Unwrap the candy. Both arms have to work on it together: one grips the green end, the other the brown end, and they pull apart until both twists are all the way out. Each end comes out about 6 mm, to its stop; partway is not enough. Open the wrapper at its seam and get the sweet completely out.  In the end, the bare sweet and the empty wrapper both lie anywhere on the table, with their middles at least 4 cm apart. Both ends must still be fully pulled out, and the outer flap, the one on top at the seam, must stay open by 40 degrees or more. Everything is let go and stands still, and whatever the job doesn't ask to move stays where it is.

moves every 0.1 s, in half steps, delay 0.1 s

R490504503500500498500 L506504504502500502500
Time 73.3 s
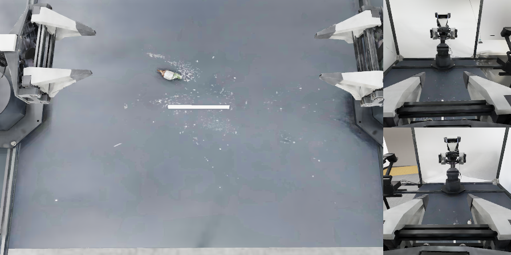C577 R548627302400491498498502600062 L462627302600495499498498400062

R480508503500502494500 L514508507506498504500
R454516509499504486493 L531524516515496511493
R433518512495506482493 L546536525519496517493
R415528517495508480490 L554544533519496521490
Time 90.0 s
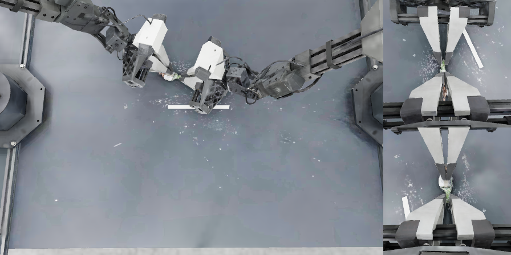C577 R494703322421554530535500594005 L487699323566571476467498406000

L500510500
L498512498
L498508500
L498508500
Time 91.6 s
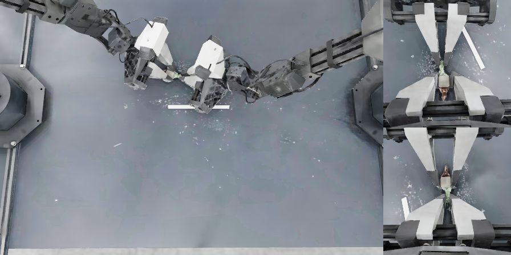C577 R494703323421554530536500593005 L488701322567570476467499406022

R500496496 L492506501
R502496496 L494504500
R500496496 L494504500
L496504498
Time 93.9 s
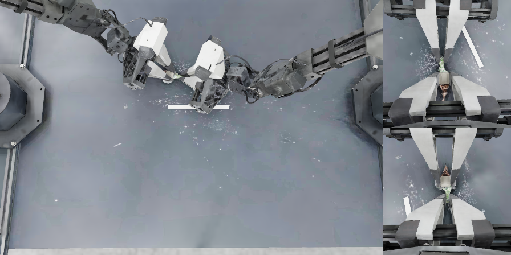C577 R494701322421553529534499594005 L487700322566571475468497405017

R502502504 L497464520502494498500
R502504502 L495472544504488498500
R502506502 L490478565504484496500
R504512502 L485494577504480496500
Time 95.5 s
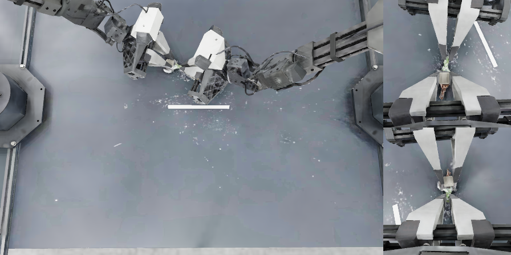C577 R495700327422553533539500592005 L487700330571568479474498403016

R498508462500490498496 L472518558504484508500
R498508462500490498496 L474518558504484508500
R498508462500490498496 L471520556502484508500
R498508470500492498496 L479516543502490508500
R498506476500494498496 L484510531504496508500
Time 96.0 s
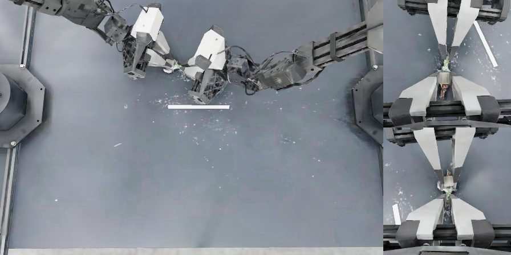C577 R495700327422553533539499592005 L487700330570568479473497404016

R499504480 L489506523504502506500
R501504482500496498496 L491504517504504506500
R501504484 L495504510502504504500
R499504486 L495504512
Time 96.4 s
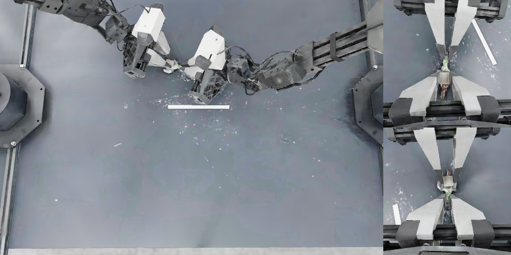C577 R495700327422553533538499592005 L487700329568569477470498405016

R501504490 L497502508502502502500
R502504494498500500496 L498502506502502504500
R502504496 L502500500502506502500
R502502500 L504498496502508502500
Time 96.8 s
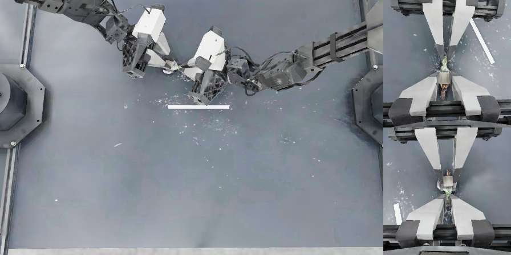C577 R494700327422553533538499593005 L487700329567570475468498405016

R502502502 L506496496502508502500
L506498498
L506498500
L508496501
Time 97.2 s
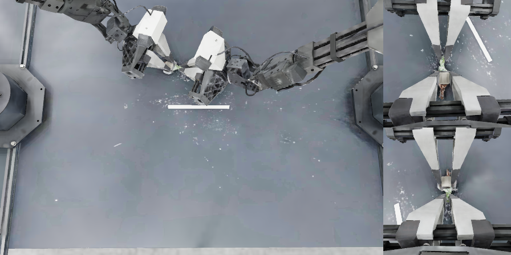C577 R494700327421553532538499593005 L486701328565571473465498407016

L506496502
L506496502
L506496504
L506496502
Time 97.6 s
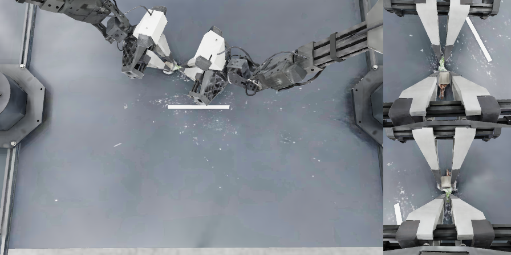C577 R494700327421553532538500593005 L486701328565571473464498407016

L506496502
L506496504
L506496502
L504498502
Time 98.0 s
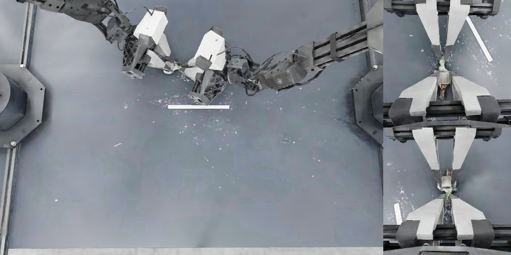C577 R495701327421553532538500593005 L487701328565571474464498407016

L502496500
hold
L502496500
hold
L502492500
L502488500
L502486500
L502482500
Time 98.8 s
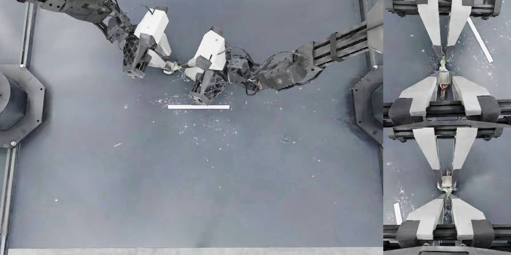C577 R495701327422553532538500593005 L487700328565572473465497406016

L502476500
L502476500
L502476500
L502474500
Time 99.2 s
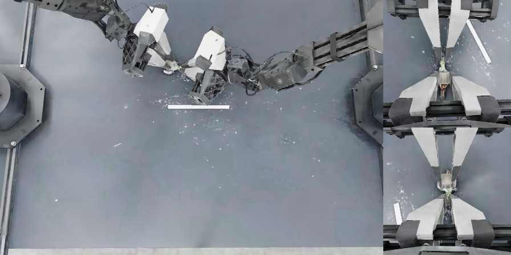C577 R495701327422553532538500593005 L487698328565572473465497406016

L502476500
L504476500
L502476500
L502478500
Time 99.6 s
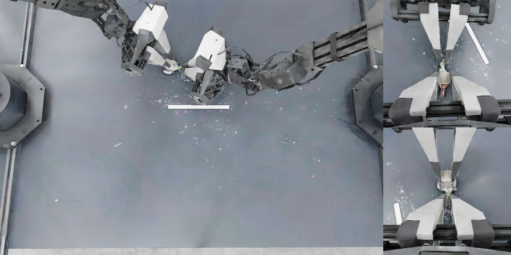C577 R495701327422553532538500593005 L486696328565572473465497406016

L502482500
L502488500
L504488502
L502490500
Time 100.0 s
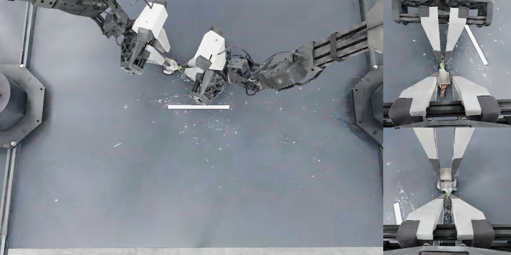C577 R495701327422553532538500593005 L487695328565572473465497407016

L502490500
L502490500
L502496500
hold
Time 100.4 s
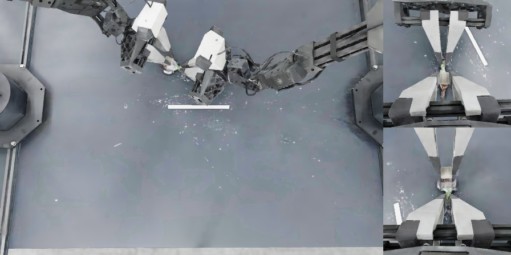C577 R495701327422553532538500593005 L487694328565571474464498407016

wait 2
L495500512500496500500
L490502527500492500500
L485506545500486500500
L480512561500482500500
L476524564500482500500
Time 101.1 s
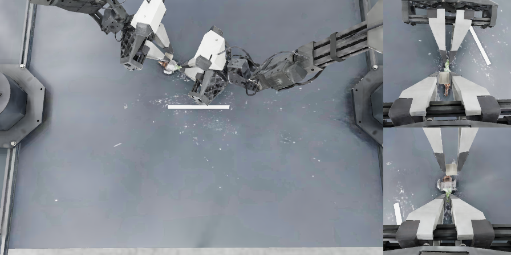C577 R495701327422553532538500593005 L486693333567570477469498405016

L474536560498482502500
L477546544498484502500
L480550531498486504500
L483548517496492504500
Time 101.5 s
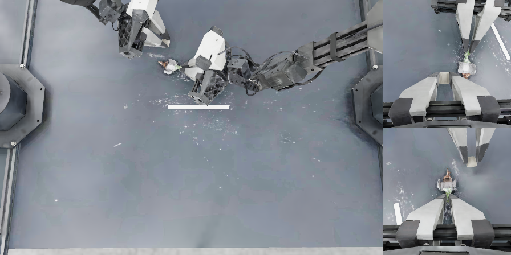C577 R495701327422553532538500593005 L484697342570569484477501403016

L482546507494496504500
L482536503496496504500
L484530501496496504500
L484524499496498504500
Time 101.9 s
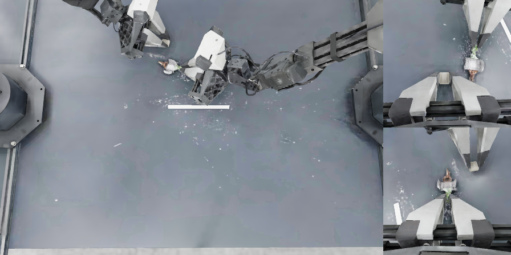C577 R495701327422553532538500593005 L484701343571569485478500402016

L484522497496498506500
L484520499496498506500
L484518499
L484520499496498504500
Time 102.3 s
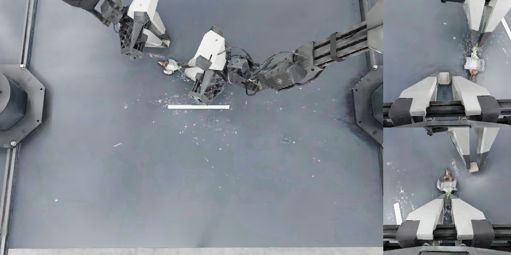C577 R495701327422553532538500593005 L484701343570570484478500402016

L488516499
L492508499
L496504498
hold
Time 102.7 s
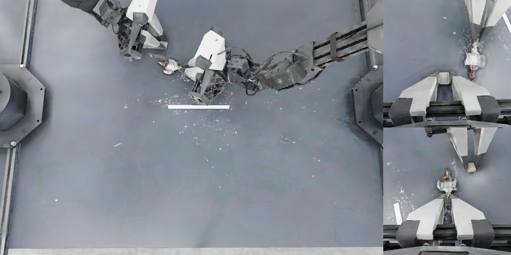C577 R495701327422553532538500593005 L482703343569570484479498402016

hold
hold
hold
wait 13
R500500500500502500514 L500500500500500500514
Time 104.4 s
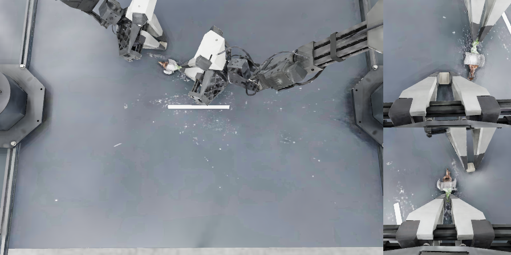C577 R495701327422553532538500593005 L482703343569570484479498402016

R500500500500502500512 L500500500500500502512
R500500498500500500508 L500500500500500500507
hold
hold
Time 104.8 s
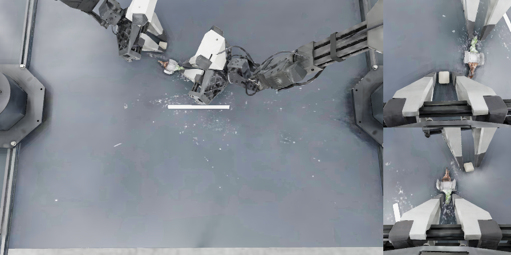C577 R495701327422553533539500592015 L482704343569571484479498402027

L502496500
R500490498 L498490500
R504484496 L496482502
R512466493 L488464503
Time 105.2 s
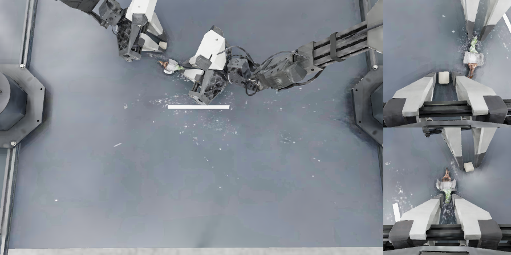C577 R495701327422554533539500592015 L482704342568571483479497402027

R517446491 L482448505
R525438486 L475440510
R529436480 L469440512
R525450482 L473452510
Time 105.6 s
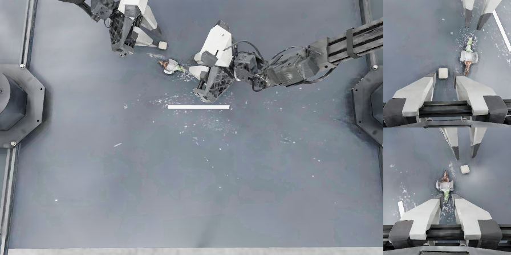C577 R500692326422554533539499592015 L477695344569571483479497402027

R519464485 L478464507
R511480491 L488480501
R505486492 L496486502
R502490494 L500490502
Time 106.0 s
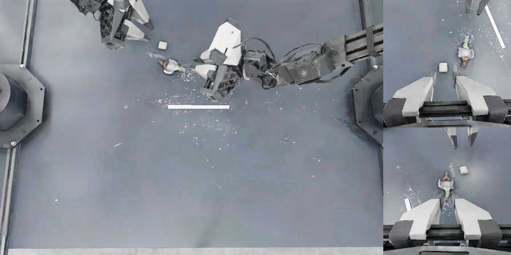C577 R502689325422554533539500592015 L475692344569571483478497402027

R502490494 L500492502
R501492492 L502490504
R500492494 L500492502
R500494494 L502494502
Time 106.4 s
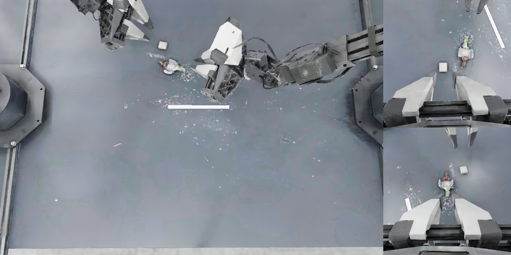C577 R502689325422553533539500592015 L475691344569571483479498402027

R500496496 L500496502
hold
hold
hold
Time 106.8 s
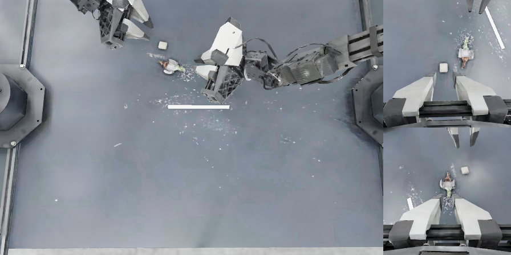C577 R502688324422553533539500592015 L475691344569570484479498402027

hold
hold
hold
hold
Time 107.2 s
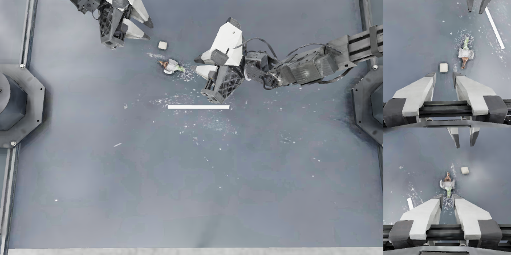C577 R502688324422553533539500592015 L475691344569570484479498402027

hold
hold
hold
hold
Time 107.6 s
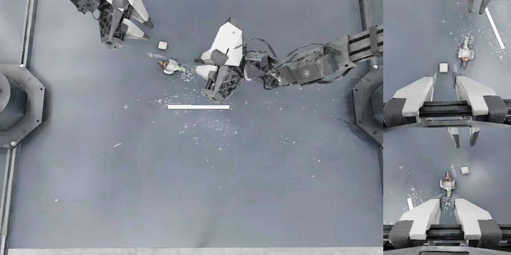C577 R502688324422553533539500592015 L475691344569570484479498402027

hold
hold
hold
hold
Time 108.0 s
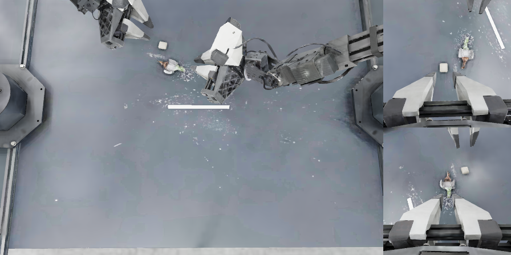C577 R502688324422553533539500592015 L475691344569570484479498402027

done
